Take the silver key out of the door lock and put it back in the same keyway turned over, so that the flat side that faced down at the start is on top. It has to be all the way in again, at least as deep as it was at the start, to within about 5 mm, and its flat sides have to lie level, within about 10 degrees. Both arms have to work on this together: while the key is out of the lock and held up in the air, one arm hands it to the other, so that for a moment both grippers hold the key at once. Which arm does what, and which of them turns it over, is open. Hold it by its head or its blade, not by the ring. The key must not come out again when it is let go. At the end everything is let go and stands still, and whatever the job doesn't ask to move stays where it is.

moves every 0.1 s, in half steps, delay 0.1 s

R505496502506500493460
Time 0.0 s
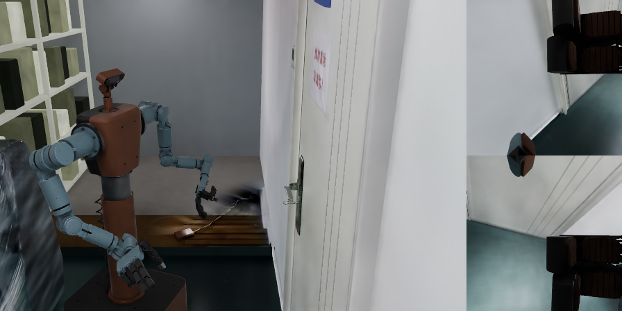C520 R426750601571570499512490599145e338718642 L474770797589545500495510401147e404723843 E500530

R510492505512500487460
R518486508522502473460
R521482511532502460460
R519484516545504451460
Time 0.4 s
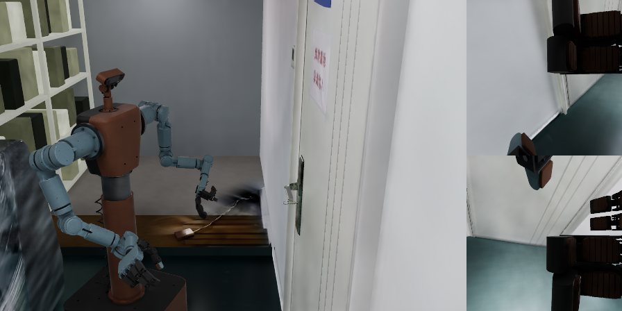C520 R429747601582557506510476597066e338718643 L474770797589545500495510401147e404723843 E500530

R518486519555508441466
R510496526557512442493
R502504529560514445500
R488518530561520453500
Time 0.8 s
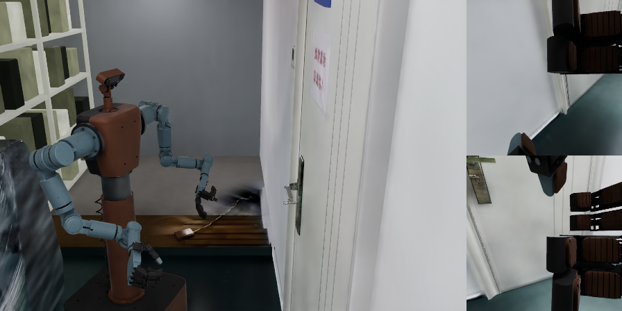C520 R432744605598517514498442582022e338719646 L474770797589545500495510401147e404723843 E500530

R476530533560524460500
R459544537556528468500
R443552537554530478500
R431554537546532487500
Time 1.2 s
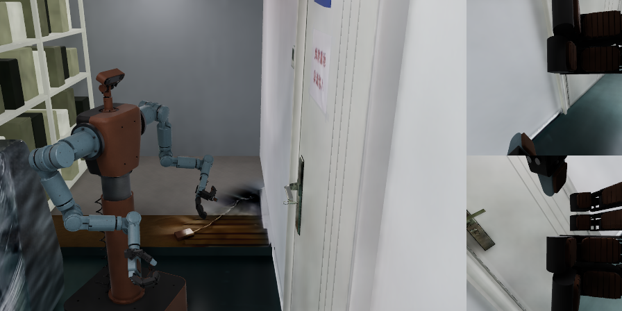C520 R425751612597479490486413547023e334721657 L474770797589545500495510401147e404723843 E500530

R420556537540534493500
R428546530530528499500
R442532522519522504500
R472520511511514502500
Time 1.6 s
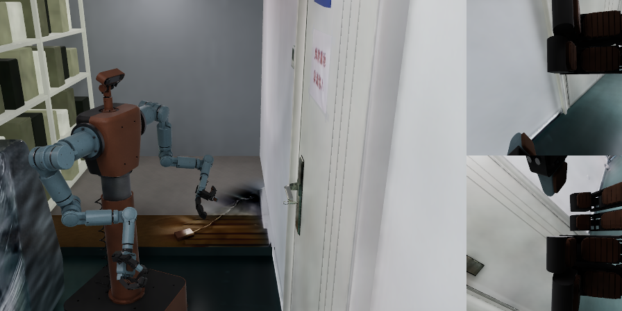C520 R409761618591481462490404526023e329721666 L474770797589545500495510401147e404723843 E500530

R497510503507506502500
R510504498
R518502495
R512500498e511502483
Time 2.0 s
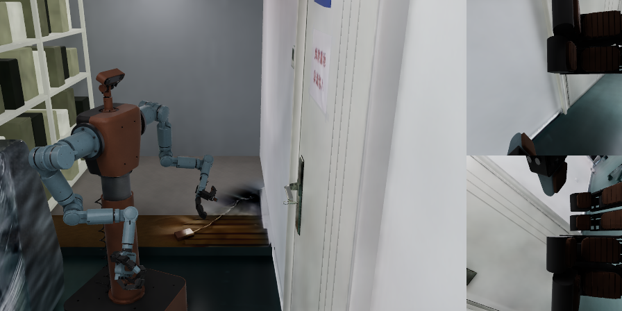C520 R407763618588483456492403522023e330720667 L474770797589545500495510401147e404723843 E500530

R507500502e504502483
hold
hold
hold
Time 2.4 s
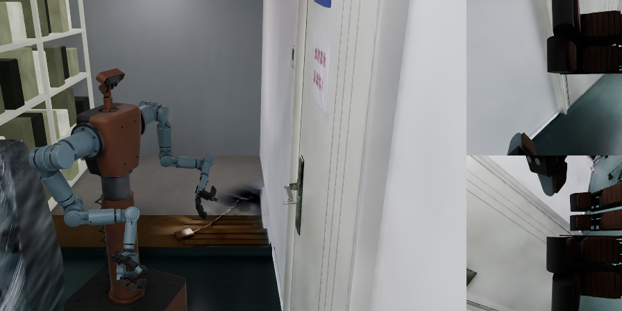C520 R409764618588483456492403521023e331720665 L474770797589545500495510401147e404722843 E500530

hold
R501486502e498486501 L500486500e500486500
R500472500e498472501 L500472500e500472500
R500464500e499464498 L500464500e500464500
R500462500e499464498 L500464500e500464500
R500464500e500464500 L500464500e500464500
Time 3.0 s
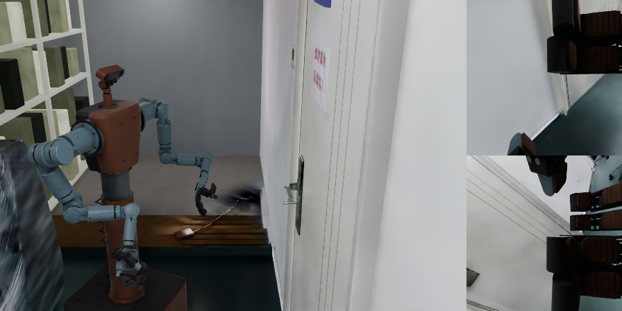C520 R409758618588483456492403521023e331715665 L474765797589545500495510401147e404718843 E500530

R500464500e500464500 L500464500e500464500
R501464502e500464500 L500464500e500464500
R503464501e500464500 L500464500e500464500
R502464499e500464500 L500464500e500464500
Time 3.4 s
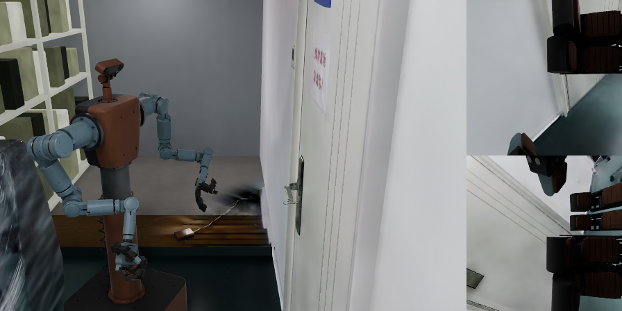C520 R409751618588483457492403521023e331708665 L474758797589545500495510401147e404711843 E500530

R500464500e498464501 L500464500e500462500
R500464500e498462501 L500464500e500462500
R500464500e498464501 L500462500e500464500
R500462500e500464500 L500462500e500464500
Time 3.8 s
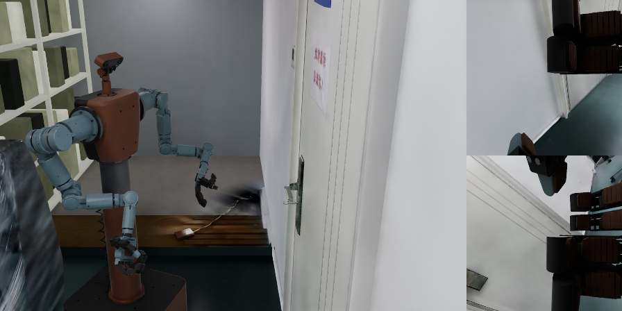C520 R409744618588483456492403521023e331701665 L474751797589545500495510401147e404704843 E500530

R500464500e499464498 L500464500e500464500
R500464500e500464500 L500464500e500464500
R500464500e500464500 L500464500e500464500
R501464502e500464500 L500464500e500464500
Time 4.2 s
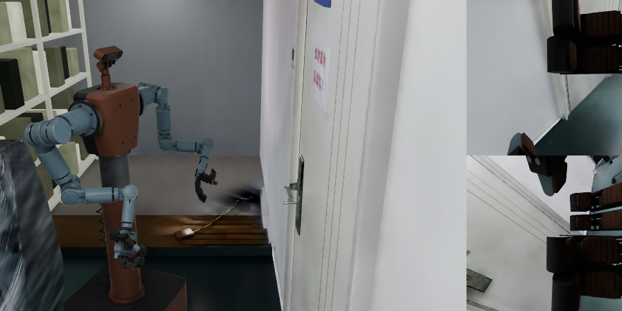C520 R409737618588483456492403521023e331694665 L474744797589545501495510401147e404697843 E500530

R503464501e500464500 L500464500e500464500
R500464500e500464500 L500464500e500464500
R500464500e498464501 L500464500e500462500
R500464500e500464500 L500464500e500462500
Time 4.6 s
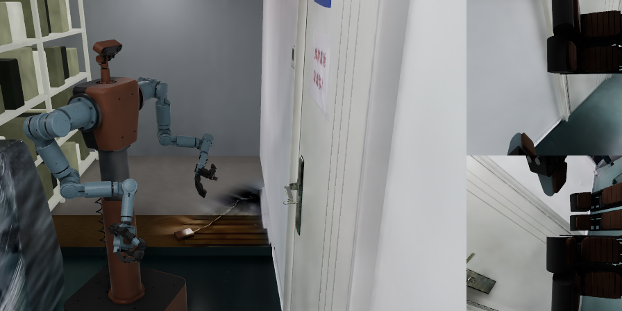C520 R409730618588483456492403521023e331687665 L474737797589545501495510401147e404690843 E500530

R500464500e500464500 L500464500e500464500
R500464500e500464500 L500464500e500464500
R501464502e500464500 L500464500e500464500
R501464502e500464500 L500464500e500464500
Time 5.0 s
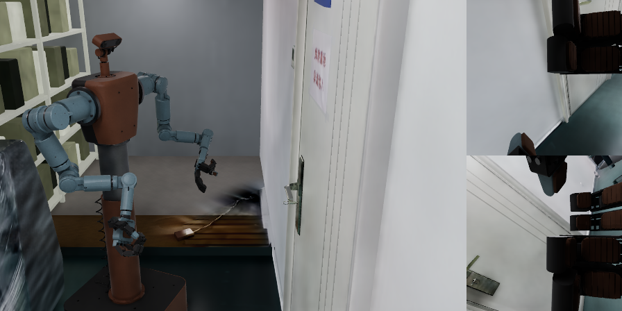C520 R409723618588483456492403521023e331680665 L474730797589545501495510401147e404683843 E500530

R502462499e500464500 L500462500e500464500
R502464499e500464500 L500462500e500462500
R500464500e498464501 L500464500e500462500
R500464500e498464501 L500464500e500464500
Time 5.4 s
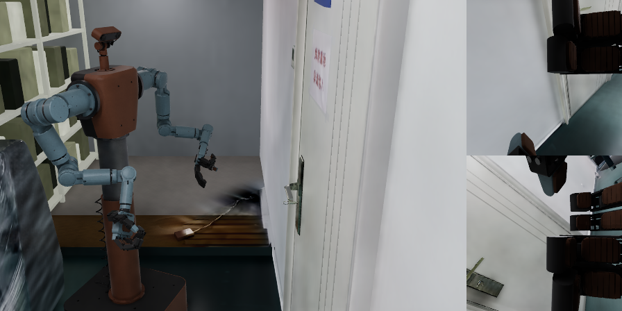C520 R409716618588483456492403521023e331673665 L474723797589545501495510401147e404676843 E500530

R500464500e500464500 L500464500e500464500
R500464500e499464498 L500464500e500464500
R501472502e500472500 L500472500e500472500
R501486502e500486500 L500486500e500486500
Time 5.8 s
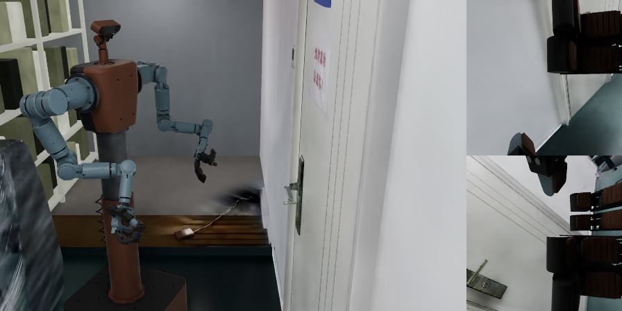C520 R408710618588484456492403521023e331667665 L474716797589545501495510401147e404670843 E500530

Re498494501 Le500492500
Re500494500 Le500492500
Re499494498 Le499492498
Re499494498 Le499492498
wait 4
B505502503
B509505506
B513507507
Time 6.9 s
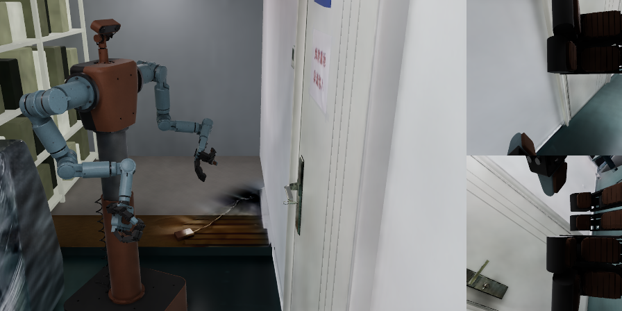C520 R409709618588483456492403521023e331666665 L474715797589545500495510401147e404669843 E500530

B516509508
B517509509
B517509509
B517509510
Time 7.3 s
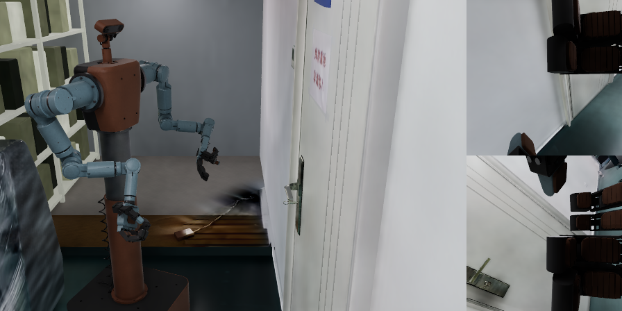C520 R414709619589483458492403521023e336666665 L477715799589545502497510401147e406669844 E500530

B517509510
B517509510
B517509509
B517509509
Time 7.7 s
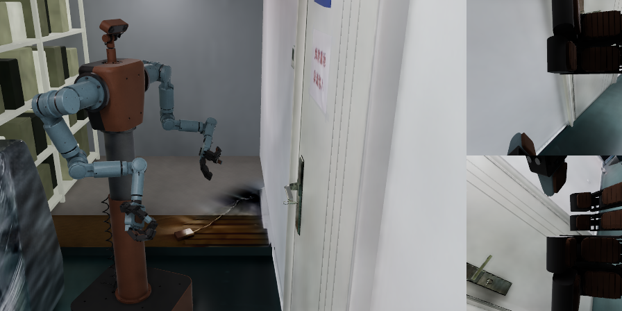C520 R422709621590483460492403521023e343666665 L481715802589545504499510400147e409669846 E500530

B517509509
B517509510
B518510510
B518510510
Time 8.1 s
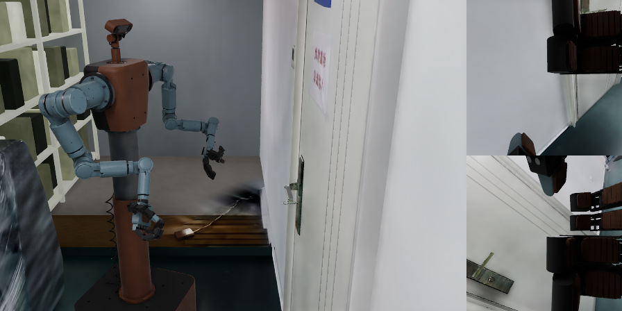C520 R429709623591483461491403521023e350666666 L485715805589545505501510400147e412669847 E500530

B518510510
B517509509
B517509509
B517509509
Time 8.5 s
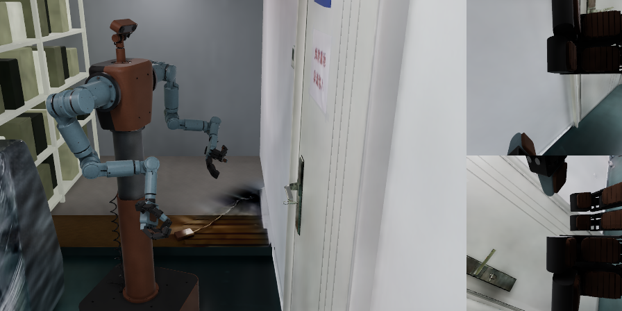C520 R437709625591483463491403521023e356666666 L489715808589545507503510401147e416669849 E500530

B517509509
B517509510
B517509510
B517509510
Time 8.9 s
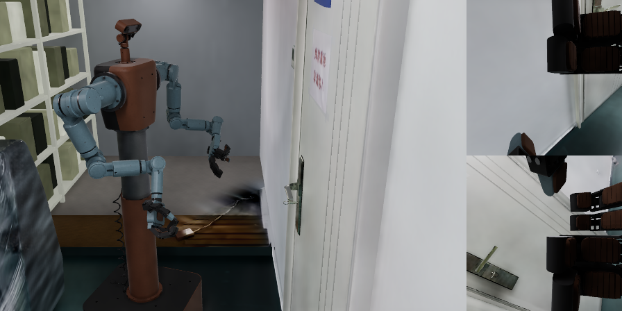C520 R444709627592483464490403521023e362666667 L493715811589545508504510401147e419669850 E500530

B517509510
B517509509
B517509509
B517509509
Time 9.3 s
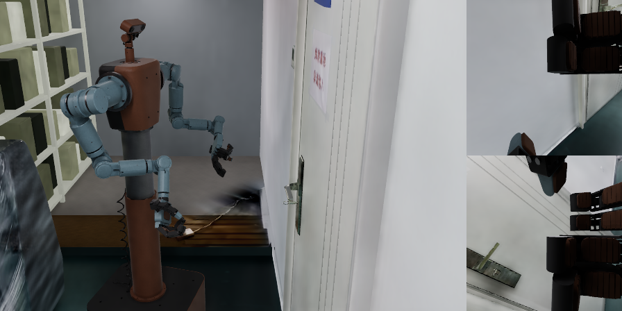C520 R451709629593483466490403520023e369666667 L496715814589545510506510401147e421669852 E500530

B517509509
B518509510
B518509510
B518510510
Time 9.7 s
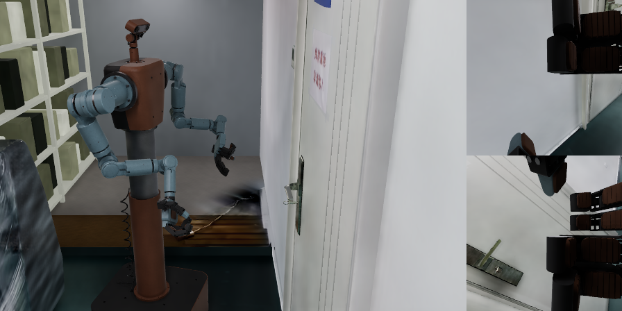C520 R456709631593483468490403520023e374666668 L499715817589545511508510401147e424669853 E500530

B517510510
B517510509
B517509509
B517509509
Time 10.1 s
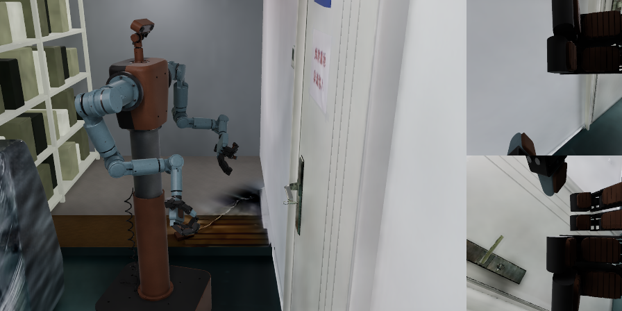C520 R464709633594483469489403520023e381666669 L503715820588545513510510401147e427669855 E500530

B517509509
B517509510
B517509510
B517509510
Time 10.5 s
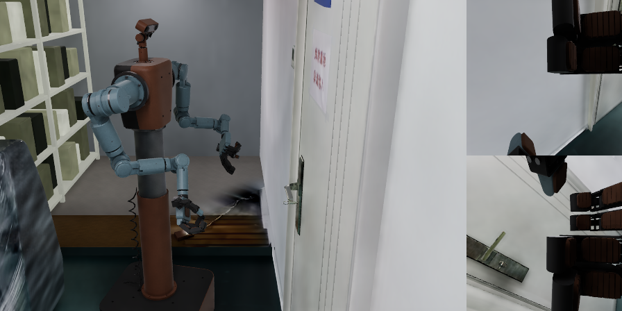C520 R471709636594483471489403520023e387666670 L507715823588545515512510401147e430669857 E500530

B517509510
B517509509
B517509509
B518509509
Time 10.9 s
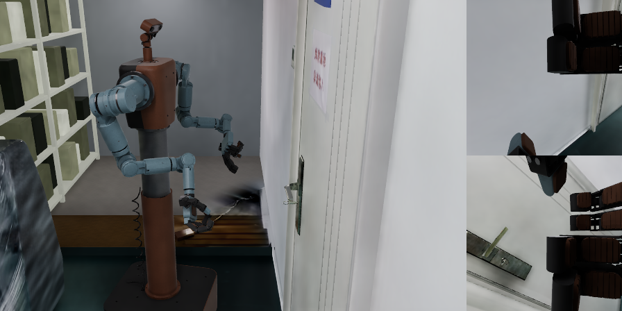C520 R478709639595483473489403520023e394666671 L510715827588545516513510401147e433669859 E500530

B518509509
B518509510
B517509510
B517509510
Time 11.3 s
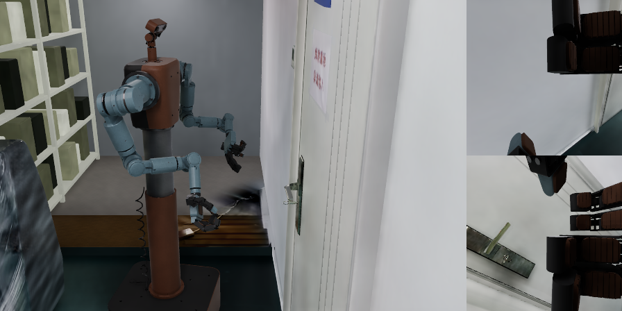C520 R485709642595483475488403519023e400666672 L514715830587545518515510402147e436669861 E500530

B517509510
B517509509
B517509509
B517509509
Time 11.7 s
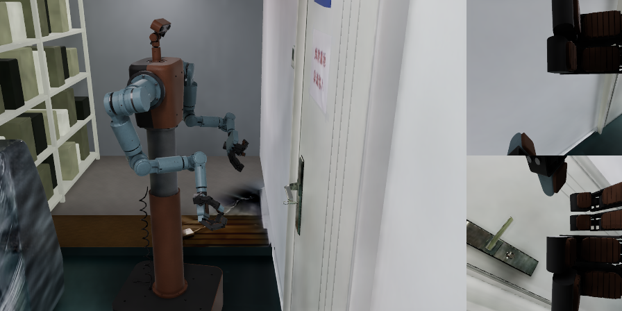C520 R492709645596483476488403519023e406666674 L517715833587545520517510402147e438669863 E500530

B517509510
B517509510
B518509510
B518509510
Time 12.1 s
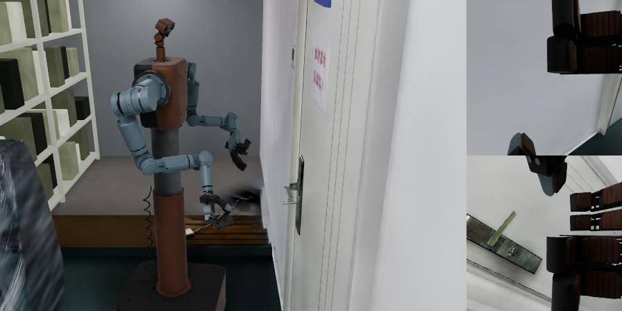C520 R498709648596483478487403519023e412666675 L520715837587545521519510402147e441669865 E500530

B518509509
B517509509
B517509509
B517509509
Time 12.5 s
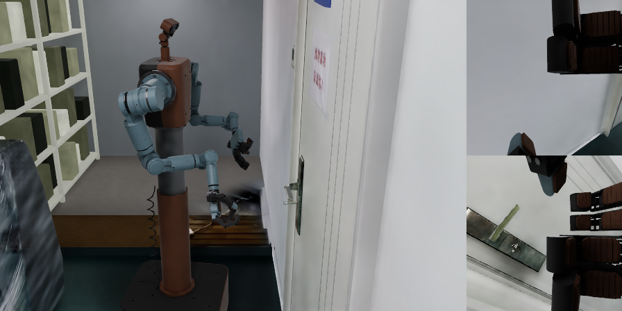C520 R505709651597483480487403519023e419666677 L523715840586545523520510403147e444669867 E500530

B517509510
B517509510
B517509510
B517509510
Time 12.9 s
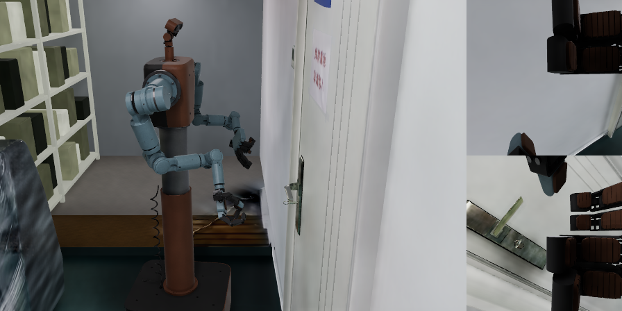C520 R512709654597483482487403519023e425666679 L527715844586545524522510403147e447669869 E500530

B518509509
B518509509
B518509509
B518509509
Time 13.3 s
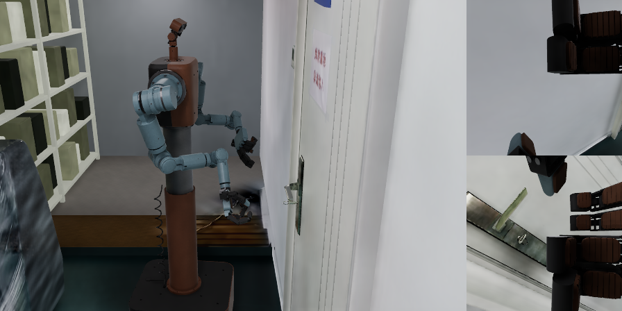C520 R518709657597483483486403518023e431666680 L530715848585545526524510403147e449669871 E500530

B517509510
B517509510
B517508510
B517508510
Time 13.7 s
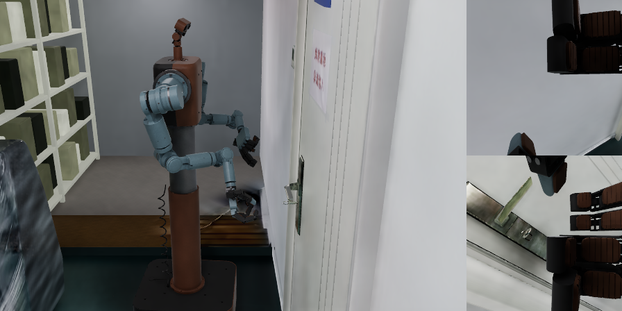C520 R525709661598483485486403518023e437666682 L533715851585545527526510404147e452669874 E500530

B517508509
B517509509
B517509509
B518509510
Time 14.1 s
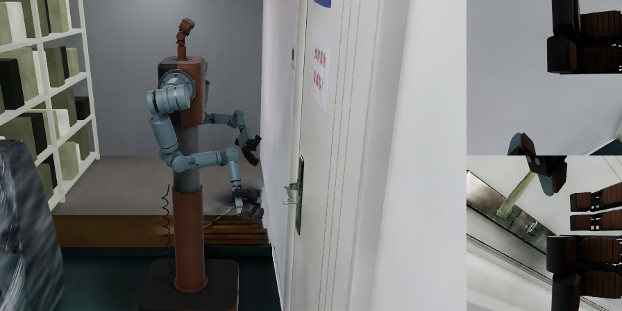C520 R531709664598483487486403518023e443666684 L536715855584545529527510404147e454669876 E500530

B518509510
B518509510
B518509510
B517509509
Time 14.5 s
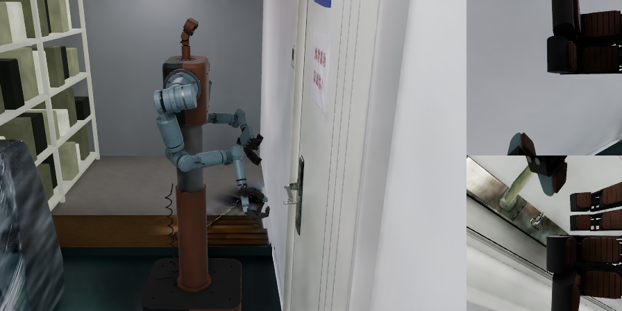C520 R537709668598483489485403518023e449666686 L538715859584545530529510405147e457669878 E500530

B517509509
B517509509
B513506507
B509504505
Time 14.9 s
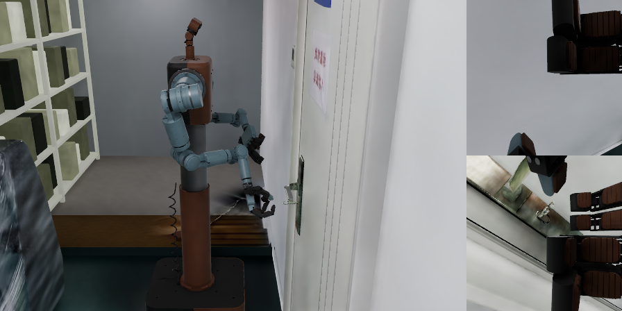C520 R543709672598483491485403517023e454666688 L541715863583545532531510405147e459669880 E500530

B505502503
hold
hold
hold
